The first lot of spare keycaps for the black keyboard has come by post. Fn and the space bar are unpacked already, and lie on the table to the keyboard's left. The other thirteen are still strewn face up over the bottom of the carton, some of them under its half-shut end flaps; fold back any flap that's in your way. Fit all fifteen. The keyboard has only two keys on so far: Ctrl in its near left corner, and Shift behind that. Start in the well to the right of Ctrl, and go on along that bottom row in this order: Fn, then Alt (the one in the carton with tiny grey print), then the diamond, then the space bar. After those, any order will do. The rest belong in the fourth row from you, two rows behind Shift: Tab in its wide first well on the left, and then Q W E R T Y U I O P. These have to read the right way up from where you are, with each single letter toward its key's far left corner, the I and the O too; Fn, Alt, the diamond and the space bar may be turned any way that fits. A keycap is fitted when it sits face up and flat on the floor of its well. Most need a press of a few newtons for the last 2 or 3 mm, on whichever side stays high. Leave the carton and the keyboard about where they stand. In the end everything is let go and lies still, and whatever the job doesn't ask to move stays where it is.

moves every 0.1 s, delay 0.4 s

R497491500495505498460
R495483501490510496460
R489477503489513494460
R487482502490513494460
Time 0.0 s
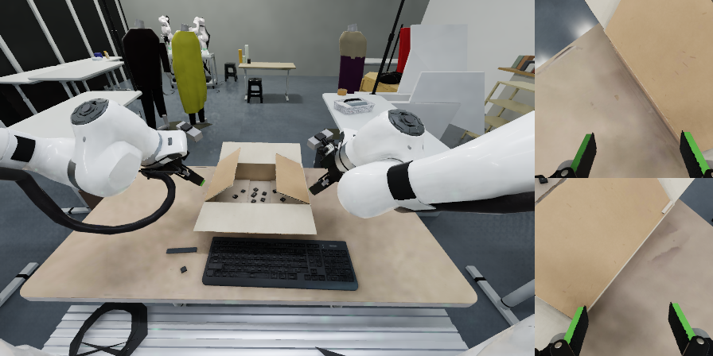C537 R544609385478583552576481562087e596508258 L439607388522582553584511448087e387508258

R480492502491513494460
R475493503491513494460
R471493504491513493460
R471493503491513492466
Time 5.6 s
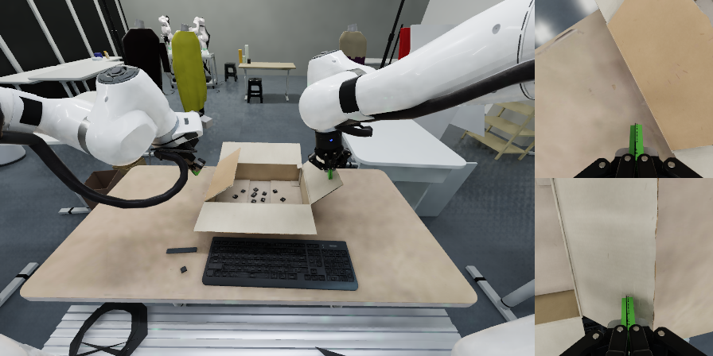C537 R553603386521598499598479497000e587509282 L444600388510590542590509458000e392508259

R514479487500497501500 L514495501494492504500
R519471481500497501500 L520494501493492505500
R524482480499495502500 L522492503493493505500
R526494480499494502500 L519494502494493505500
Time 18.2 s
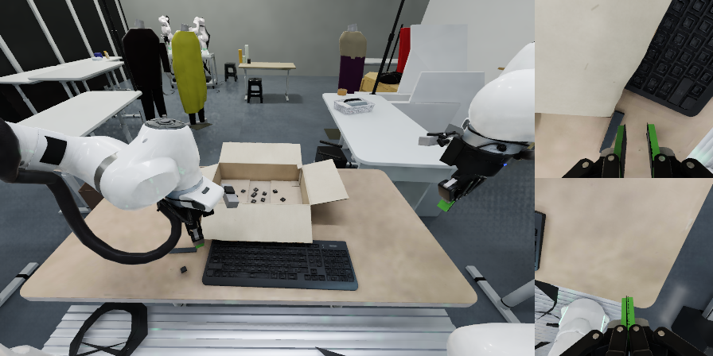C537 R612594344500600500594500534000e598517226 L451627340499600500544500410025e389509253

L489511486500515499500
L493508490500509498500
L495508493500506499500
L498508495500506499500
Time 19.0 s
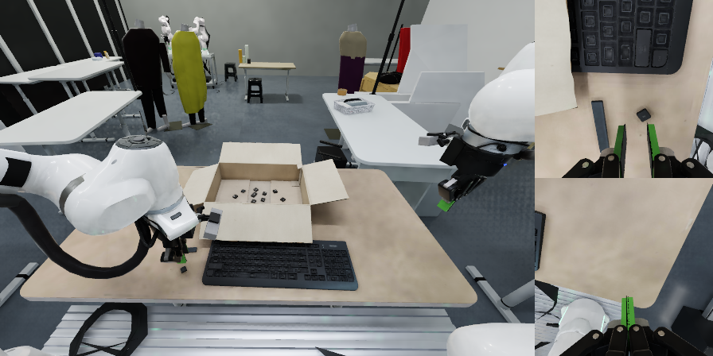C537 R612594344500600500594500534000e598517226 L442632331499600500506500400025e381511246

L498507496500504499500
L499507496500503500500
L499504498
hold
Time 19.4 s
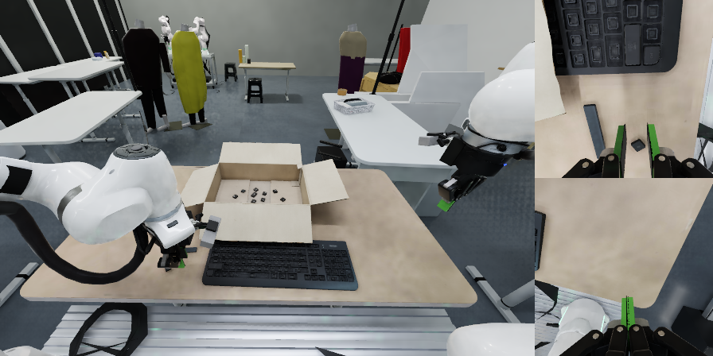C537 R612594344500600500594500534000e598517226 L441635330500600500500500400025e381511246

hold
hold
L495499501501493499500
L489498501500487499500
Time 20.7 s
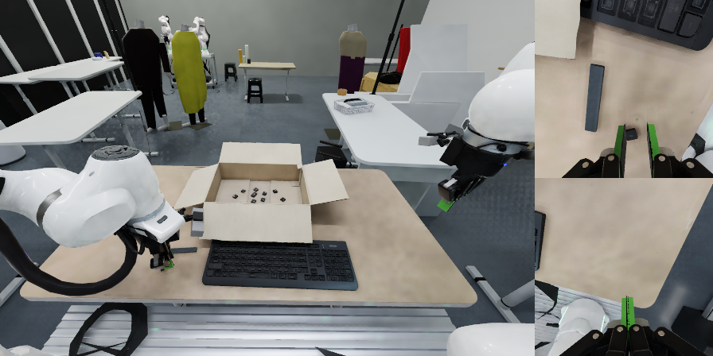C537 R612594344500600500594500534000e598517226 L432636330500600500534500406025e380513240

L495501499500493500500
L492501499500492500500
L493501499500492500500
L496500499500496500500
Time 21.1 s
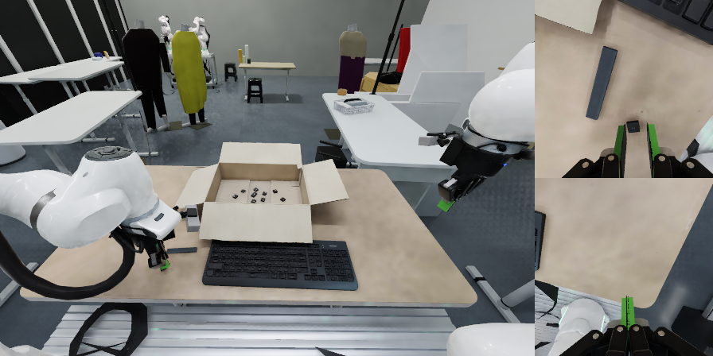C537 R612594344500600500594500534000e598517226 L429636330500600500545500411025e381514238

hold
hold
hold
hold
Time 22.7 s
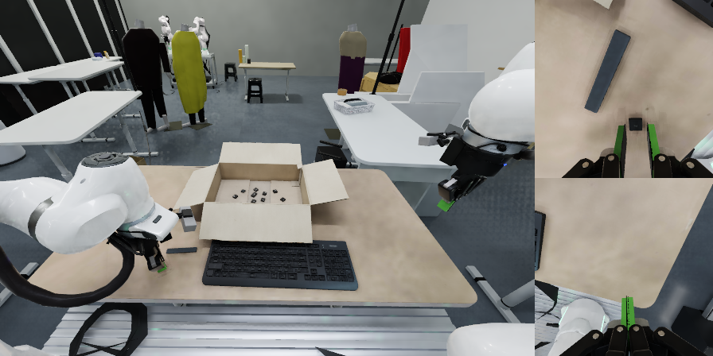C537 R612594344500600500594500534000e598517226 L426640329499600500554500416025e382513238

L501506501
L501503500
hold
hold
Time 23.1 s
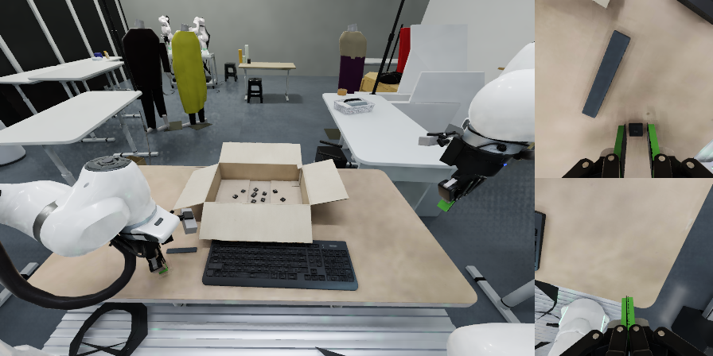C537 R612594344500600500594500534000e598517226 L426642330499600500554500416025e383513240

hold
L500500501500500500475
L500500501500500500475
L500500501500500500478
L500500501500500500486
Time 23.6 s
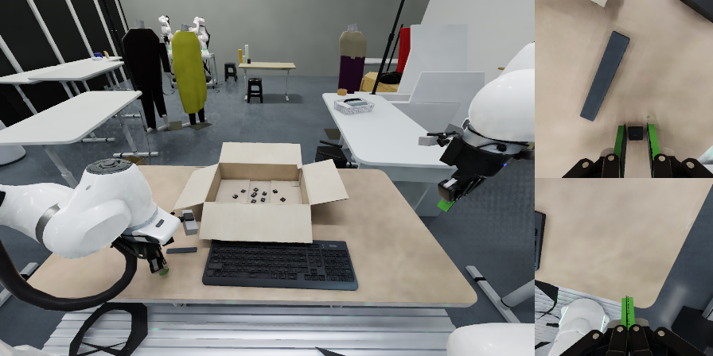C537 R612594344500600500594500534000e598517226 L426643330500600500554500416025e384512242

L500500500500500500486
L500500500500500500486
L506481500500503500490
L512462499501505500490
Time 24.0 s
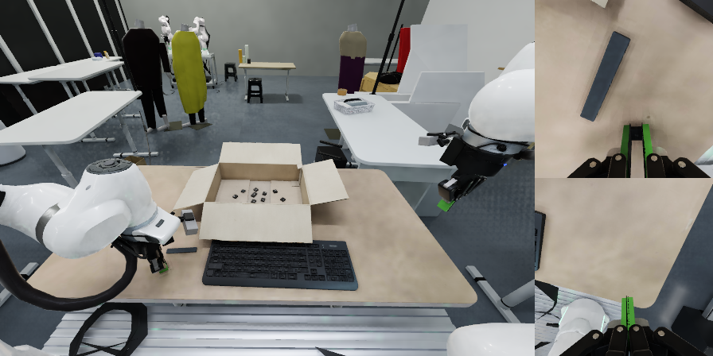C537 R612594344500600500594500534000e598517226 L426643330500600500554500416014e383513241

L524466496501510500490
L530486493501513500490
L524504496500509500490
L525500499500509500490
L529496497501513500490
L526498496501510500490
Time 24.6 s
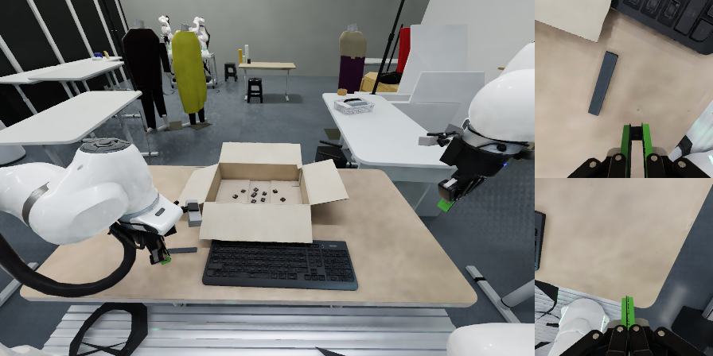C537 R612594344500600500594500534000e598517226 L433632329500600502544502410014e379515235

L524500497500509500490
L527499498501512500490
L526498496501509500490
L523499497501509501490
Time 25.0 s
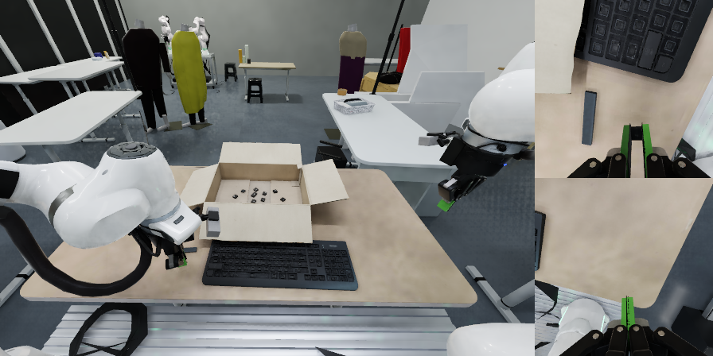C537 R612594344500600500594500534000e598517226 L444632327500600503529503404014e380512242

L520499499501511501490
L526500497501510501490
L517506498500506501490
L508510500500503500490
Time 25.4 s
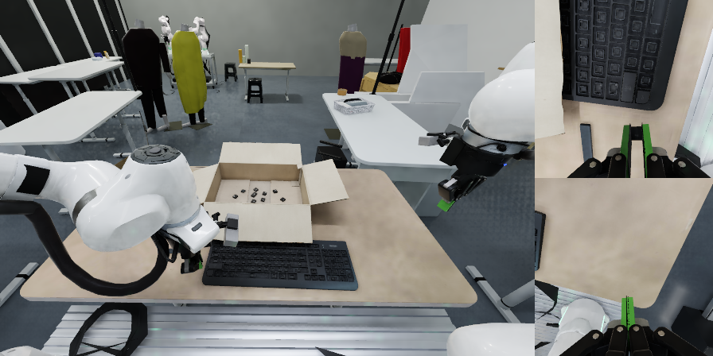C537 R612594344500600500594500534000e598517226 L455631326500600504514504401014e383511247

L506512500501503500490
L506509499
L505507498500502500490
L503506499
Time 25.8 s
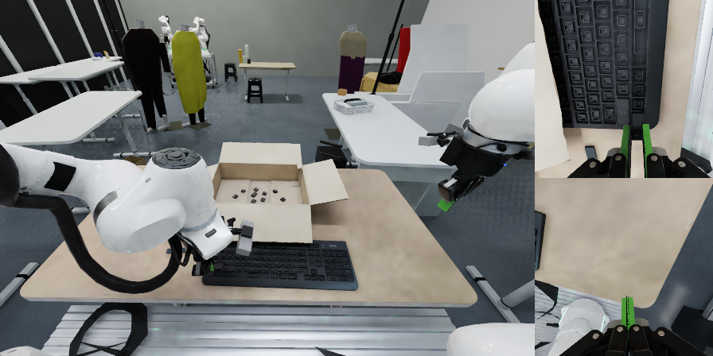C537 R612594344500600500594500534000e598517226 L462633325500600505503505400014e387509252

L504506500500502500490
L505505500
L504505499501502500490
L502503499
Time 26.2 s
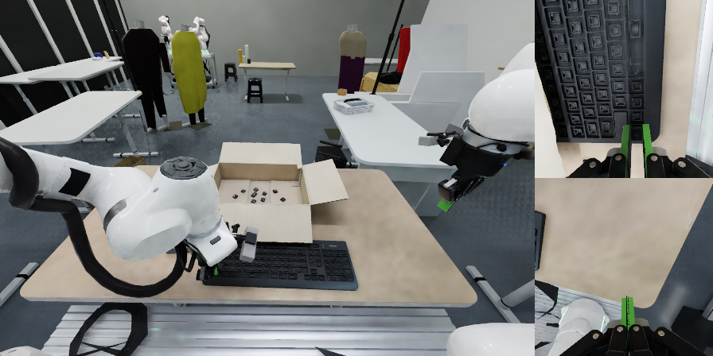C537 R612594344500600500594500534000e598517226 L464636325500600505499505400014e390509255

hold
hold
hold
L500500500
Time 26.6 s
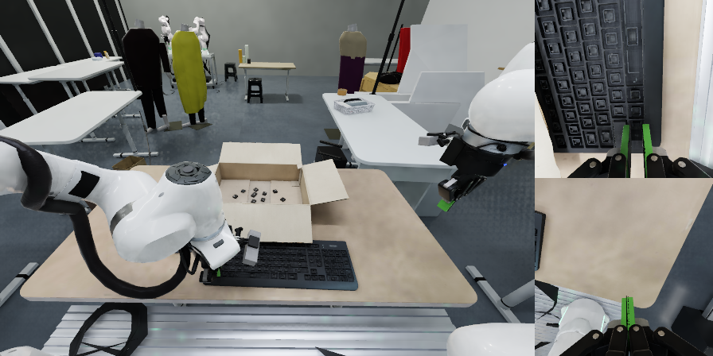C537 R612594344500600500594500534000e598517226 L466639325500600505497505400014e391508258

L499501500
L499503501
L499504501
L500505501
L500505501
L500503501
hold
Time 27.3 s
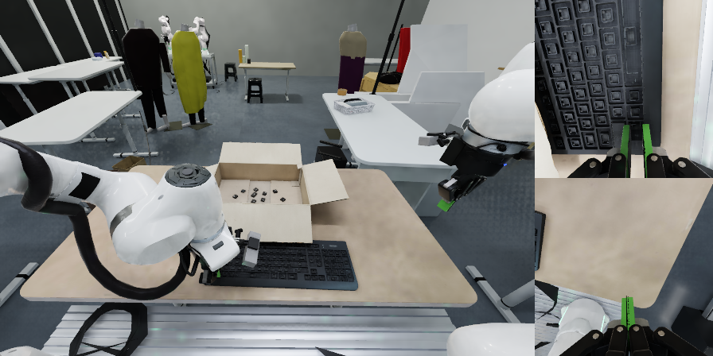C537 R612594344500600500594500534000e598517226 L466639325500600506497506400014e392508258

hold
hold
L500501500
L500502500
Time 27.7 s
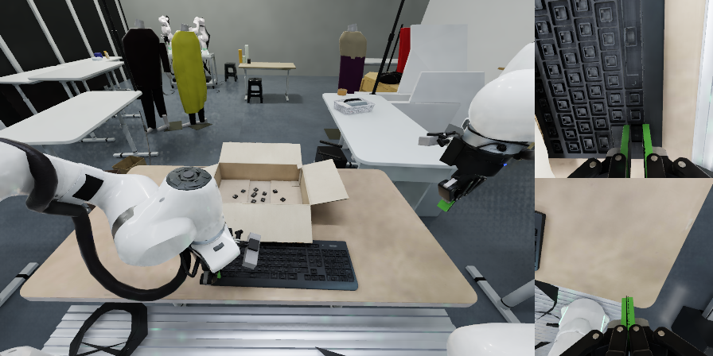C537 R612594344500600500594500534000e598517226 L466641325500600506497506400014e392508259

hold
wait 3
L500499500500500500514
L500498500500500500508
L500495500500500500508
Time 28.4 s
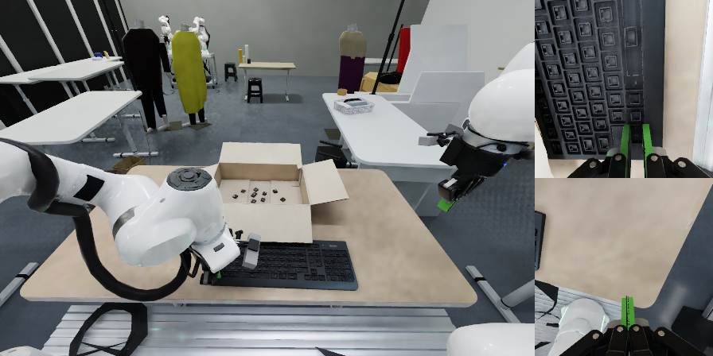C537 R612594344500600500594500534000e598517226 L466641325500600506497506400014e393508259

L500492500
L499494499
L500497499
hold
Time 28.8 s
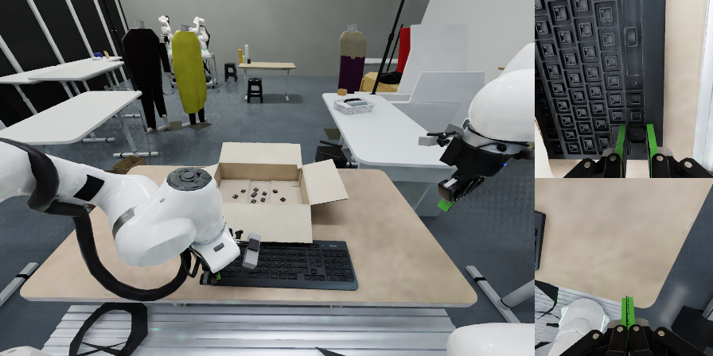C537 R612594344500600500594500534000e598517226 L466641325500600506497506400022e393508259

hold
L500500499499500500478
L501500499499500500478
L501502499499500500481
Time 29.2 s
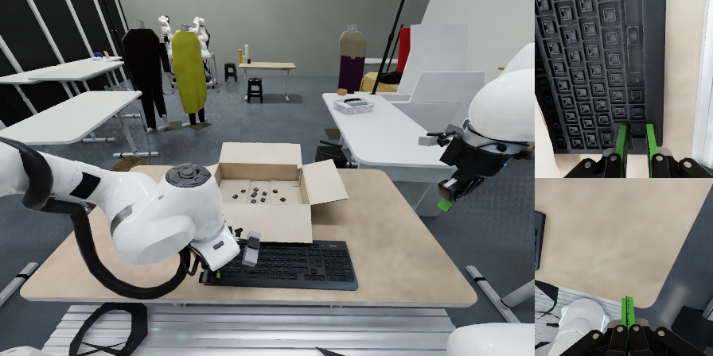C537 R612594344500600500594500534000e598517226 L466639325500600506497506400022e392508258

L501504500500500500492
L500506500
L500506501
L499504500
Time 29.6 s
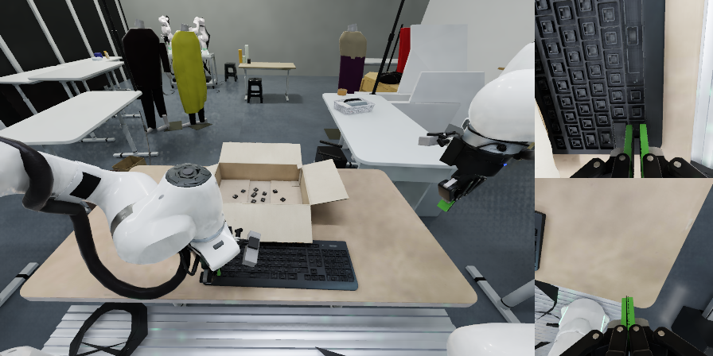C537 R612594344500600500594500534000e598517226 L466639325500600506497506400004e392508258

L500503500
L500503500
L500503501
L500503501
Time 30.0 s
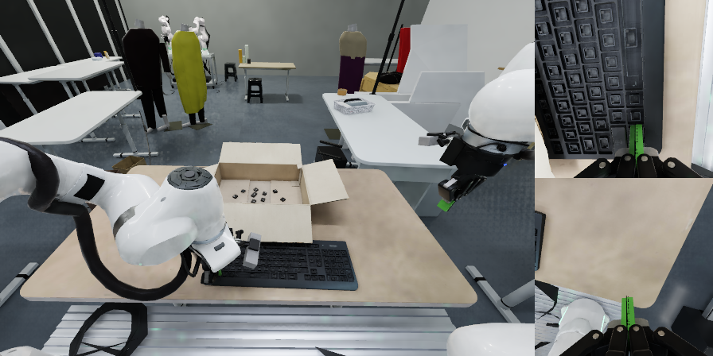C537 R612594344500600500594500534000e598517226 L466641325500600506497506400000e393508259

L500503500
L500503500
L500503501
L500482510500502500525
L501460519500503500525
L501458528499504501522
L502474529499505501512
L503490532499505501500
L502492523499504501500
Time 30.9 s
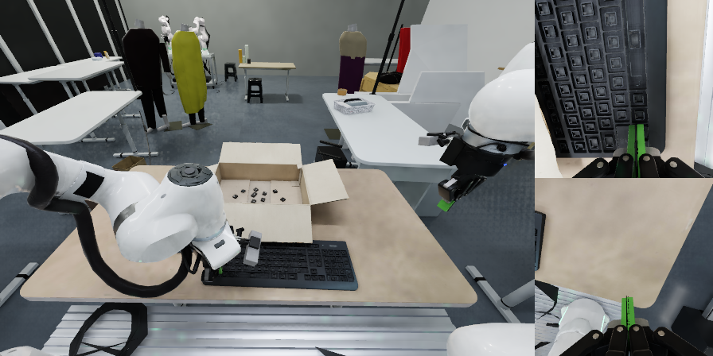C537 R612594344500600500594500534000e598517226 L467637327501600506495506400008e392508259

L501487521499504501500
L502486525500505500500
L502484534500505500500
L501489523499504501500
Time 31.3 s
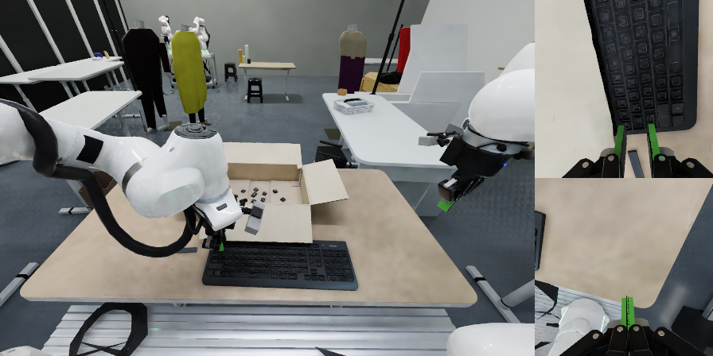C537 R612594344500600500594500534000e598517226 L468626340500600505488505401025e392508261

L502489520499504501500
L502486526500505501500
L502483534499505501500
L502489523499503501500
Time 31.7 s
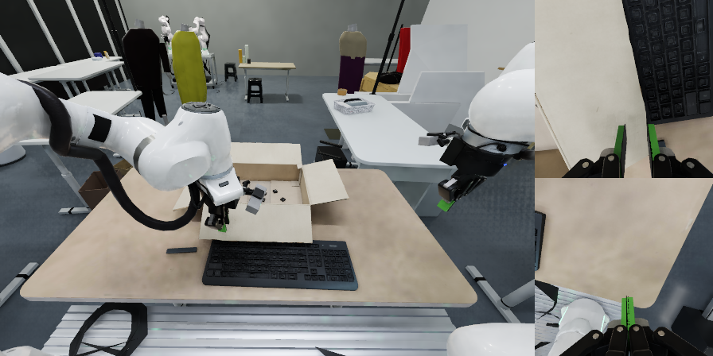C537 R612594344500600500594500534000e598517226 L469620350501600504481504402025e395508267

L503493522499504500500
L502493528500506500500
L502492537499505501500
L502495525499503501500
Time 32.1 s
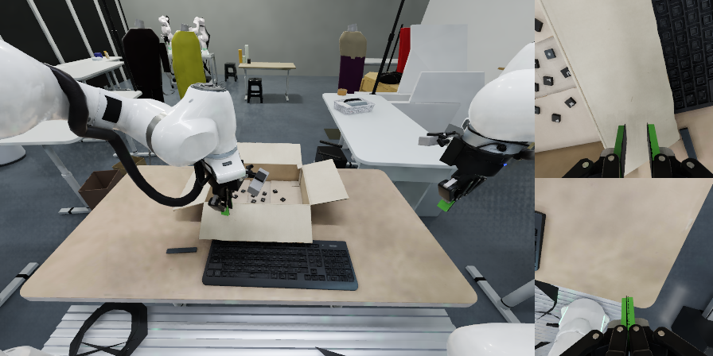C537 R612594344500600500594500534000e598517226 L470615361500600503475503403025e398509273

L503499523500504501500
L502502528500506500500
L503505538499505500500
L503504526499503500500
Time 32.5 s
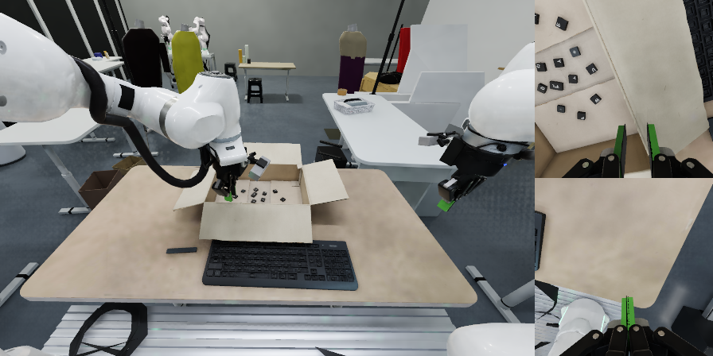C537 R612594344500600500594500534000e598517226 L472612373500600502468502405025e402510281

L503506521500504501500
L502511523500505501500
L503518533499505500500
L503514525499504500500
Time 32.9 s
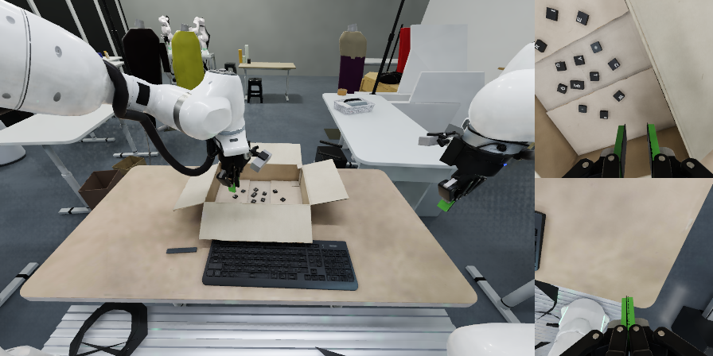C537 R612594344500600500594500534000e598517226 L473614385501600502462502408025e406513290

L503510521500504500500
L503512522500505500500
L502519530499505500500
L501516524499504500500
